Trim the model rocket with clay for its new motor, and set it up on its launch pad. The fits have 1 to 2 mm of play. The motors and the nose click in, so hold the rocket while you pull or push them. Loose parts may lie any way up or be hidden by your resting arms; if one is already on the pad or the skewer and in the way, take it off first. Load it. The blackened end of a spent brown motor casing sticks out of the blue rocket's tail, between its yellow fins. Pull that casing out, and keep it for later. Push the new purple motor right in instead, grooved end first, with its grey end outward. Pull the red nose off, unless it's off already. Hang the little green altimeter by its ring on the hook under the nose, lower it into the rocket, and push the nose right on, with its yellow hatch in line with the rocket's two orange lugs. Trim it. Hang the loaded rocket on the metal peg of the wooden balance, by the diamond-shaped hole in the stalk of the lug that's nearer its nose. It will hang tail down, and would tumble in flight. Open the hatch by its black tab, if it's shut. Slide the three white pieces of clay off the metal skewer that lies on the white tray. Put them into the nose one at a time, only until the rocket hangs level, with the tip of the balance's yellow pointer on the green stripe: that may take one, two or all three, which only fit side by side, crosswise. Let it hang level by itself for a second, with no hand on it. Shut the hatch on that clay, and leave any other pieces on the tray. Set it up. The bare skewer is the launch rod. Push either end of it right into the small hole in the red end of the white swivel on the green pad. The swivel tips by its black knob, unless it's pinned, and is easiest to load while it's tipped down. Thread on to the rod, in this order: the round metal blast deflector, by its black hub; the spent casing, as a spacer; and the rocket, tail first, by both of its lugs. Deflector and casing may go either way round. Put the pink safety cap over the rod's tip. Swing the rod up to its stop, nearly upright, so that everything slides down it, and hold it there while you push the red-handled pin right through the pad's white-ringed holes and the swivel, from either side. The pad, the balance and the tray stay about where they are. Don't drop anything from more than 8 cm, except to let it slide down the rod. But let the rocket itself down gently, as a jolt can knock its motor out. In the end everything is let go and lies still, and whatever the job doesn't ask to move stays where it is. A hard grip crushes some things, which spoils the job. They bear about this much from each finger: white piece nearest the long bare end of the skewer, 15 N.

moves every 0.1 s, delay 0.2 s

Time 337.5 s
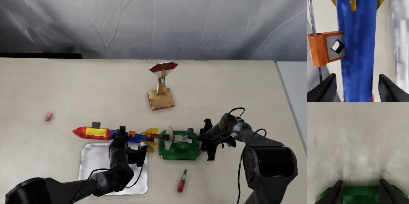C561 R562730324476597501496500400040 L480710326487563577479574436045

hold
hold
L500497493
L501492487
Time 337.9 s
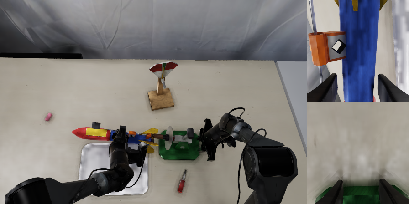C561 R562730324476597501496500400040 L480710326487563577479574436045

L501483477499500500508
L501477470499499500508
L489474477498495496485
L477472487497492492481
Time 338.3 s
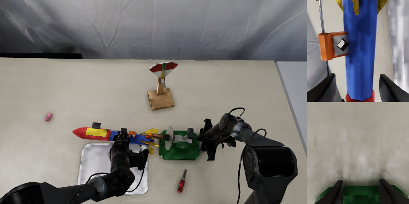C561 R562730324476597501496500400040 L482705320488562577479574437051

L468475500495488489490
L461479509494487488500
L465486510495489490500
L468488511495490488500
